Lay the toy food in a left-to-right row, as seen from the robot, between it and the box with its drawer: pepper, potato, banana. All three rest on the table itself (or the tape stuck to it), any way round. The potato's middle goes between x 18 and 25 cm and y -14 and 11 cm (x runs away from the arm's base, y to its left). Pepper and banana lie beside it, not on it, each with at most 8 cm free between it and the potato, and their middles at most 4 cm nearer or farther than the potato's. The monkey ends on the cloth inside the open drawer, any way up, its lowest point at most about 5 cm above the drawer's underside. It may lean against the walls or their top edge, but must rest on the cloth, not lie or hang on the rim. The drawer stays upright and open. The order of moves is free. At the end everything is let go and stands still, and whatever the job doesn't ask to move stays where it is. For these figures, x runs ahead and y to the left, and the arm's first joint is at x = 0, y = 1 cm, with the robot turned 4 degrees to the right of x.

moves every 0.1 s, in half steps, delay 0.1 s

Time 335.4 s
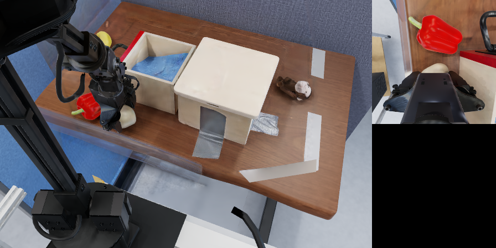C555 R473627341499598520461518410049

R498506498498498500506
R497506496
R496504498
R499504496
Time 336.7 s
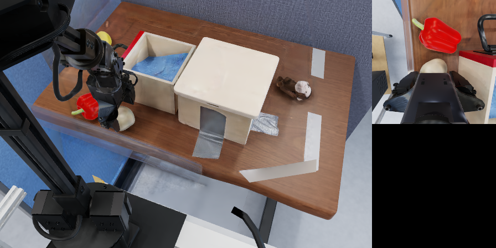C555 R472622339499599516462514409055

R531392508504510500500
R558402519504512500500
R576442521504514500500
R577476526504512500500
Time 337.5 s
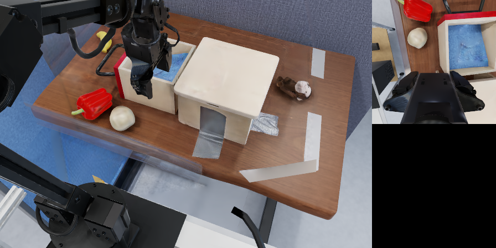C555 R490602342501599512456511411055

R580492520500512500500
R555494513500510500500
R553494515502508500500
R566492518500508500500
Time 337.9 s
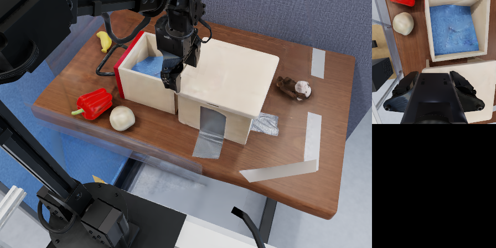C555 R502602345501599510452509413055

R578492518500510500500
R555492513502508500500
R555492513500508500500
R569492516500508500500
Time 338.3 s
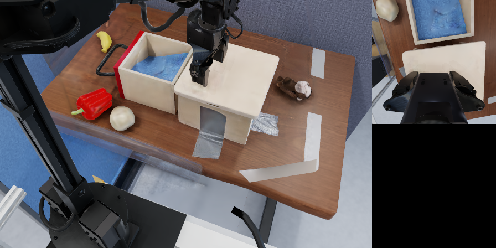C555 R513602348501600508449507414055

R580494518500510500500
R555494509500508500500
R557492511502506498500
R569490514500506500500
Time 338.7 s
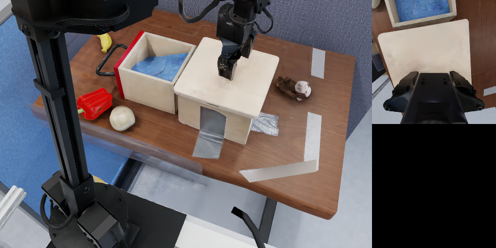C555 R524602351500600506446505416055

R581492514500510500500
R557494509500508498500
R557492509500506498500
R569490513500506498500
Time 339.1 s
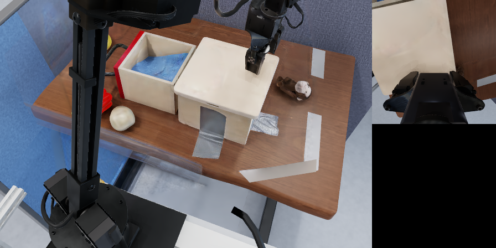C555 R536602354499600505443503418055

R581492514500508498500
R558494505500506500500
R554510505500506498500
R562522508498508498500
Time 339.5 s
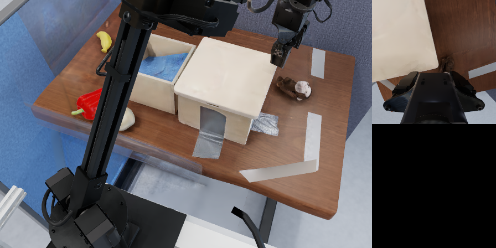C555 R547602357499600503441502420055

R564530508498510500500
R542518499498508500500
R523518495499506496500
R513524496500506496500
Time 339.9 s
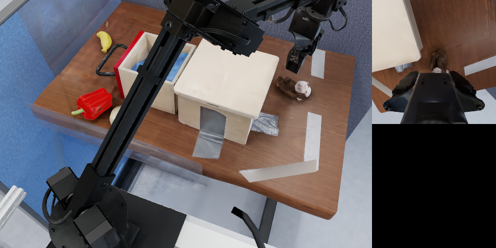C555 R555608359497600501439499421055

R511524495500506498500
R509524495
R510516497500504496500
R511512495500506496500
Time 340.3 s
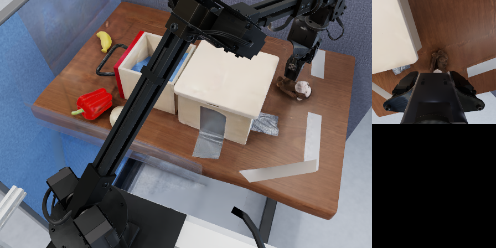C555 R556613359497600500438498422055

R511510495502506496500
R510510497
R510508497
R510508497
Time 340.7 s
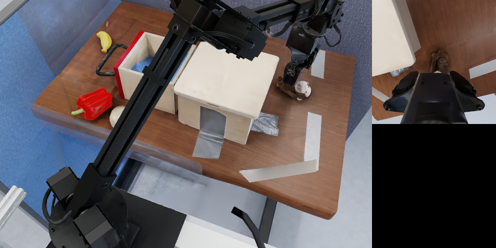C555 R556616359498600500437498423055

R510502497
R511498495
R513494496500504496500
R510494497
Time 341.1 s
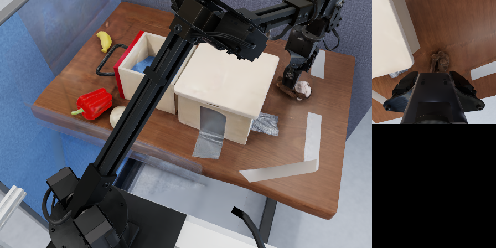C555 R556618358497600500437498423055

R511494495
R510490497
R508492499
R506494501
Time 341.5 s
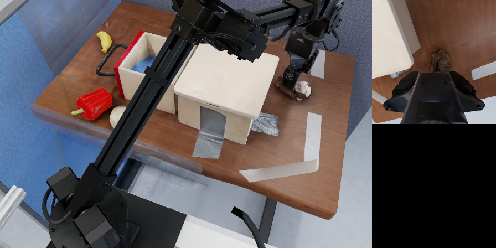C555 R556619358497600499436498423055

R502496500
R502496500
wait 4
R500514500
R498526502
R496536501
R494546499
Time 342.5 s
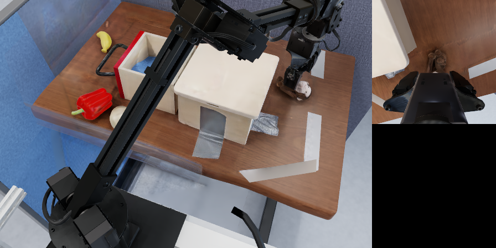C555 R557620359500600501435501424055

R496544498
R496538498
R494524499
R494516497
